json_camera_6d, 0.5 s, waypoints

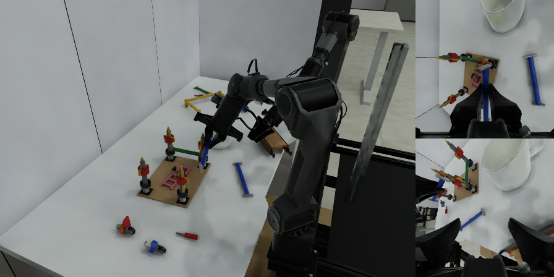R 154 -5 1037, -67 73 13, 28 8 96, 99. L 3 12 929, -40 65 64, 90 42 13, 12. Camera 643, 0 -84 -55
{"right": {"position": [0.154, -0.005, 1.037], "rotation": [-0.683, -0.682, 0.261, 0.281, 0.085, 0.956], "gripper": 0.099}, "left": {"position": [0.003, 0.012, 0.929], "rotation": [0.183, -0.631, 0.754, 0.898, 0.419, 0.133], "gripper": 0.012}}

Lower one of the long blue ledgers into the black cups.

{"right": {"position": [0.154, -0.005, 1.037], "rotation": [-0.683, -0.682, 0.261, 0.281, 0.085, 0.956], "gripper": 0.100}, "left": {"position": [-0.003, 0.059, 0.936], "rotation": [0.329, -0.525, 0.785, 0.824, 0.566, 0.033], "gripper": 0.000}}
